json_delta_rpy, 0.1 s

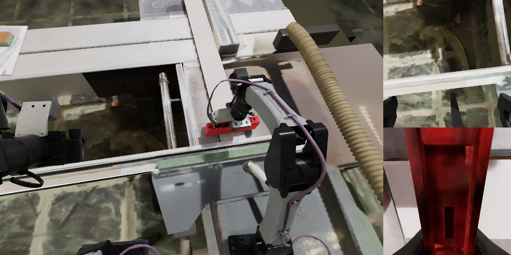R 412 -202 29, -1 -1 -100, 99 11 -2, 29. L 271 277 278, 49 1 -87, 1 -100 -1, 89. Camera 94 5 708, 42 -6 -90, -7 -100 3

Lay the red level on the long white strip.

{"right": {"position": {"x": 0.4, "y": 0.2, "z": -0.2}, "rotation": {"roll": -0.2, "pitch": 0.0, "yaw": -0.2}, "grip": 0.67}, "left": {"grip": 1.00}}
